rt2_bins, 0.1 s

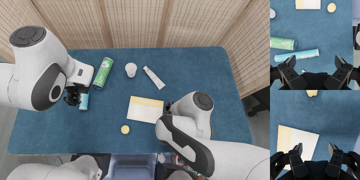R 309 -140 114, -3 15 -99, -97 -24 0, 58. L 331 249 320, 0 2 -100, -100 3 0, 85. Camera 158 1 878, 35 6 -93, 15 -99 -1

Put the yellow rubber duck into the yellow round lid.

0 131 118 128 126 128 128 80 128 128 128 128 128 128 0
